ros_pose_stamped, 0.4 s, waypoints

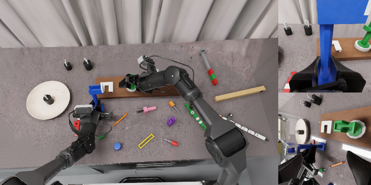R 390 36 143, 20 72 -67, 13 -70 -71, 90. L 353 186 65, 92 -7 -38, -7 -100 2, 18. Camera 2 9 852, 45 -1 -89, -3 -100 0
right_pose: {position: {x: 0.3895, y: 0.0360, z: 0.1433}, orientation: {x: -0.913, y: -0.022, z: -0.116, w: 0.390}}
right_gripper: {position: 0.0898}
left_pose: {position: {x: 0.3527, y: 0.1860, z: 0.0647}, orientation: {x: 0.831, y: -0.021, z: 0.556, w: 0.029}}
left_gripper: {position: 0.0184}

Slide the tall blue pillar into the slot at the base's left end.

right_pose: {position: {x: 0.3892, y: 0.0360, z: 0.1431}, orientation: {x: -0.913, y: -0.022, z: -0.116, w: 0.389}}
right_gripper: {position: 0.0903}
left_pose: {position: {x: 0.3763, y: 0.1683, z: 0.0954}, orientation: {x: 0.796, y: -0.028, z: 0.604, w: 0.024}}
left_gripper: {position: 0.0000}
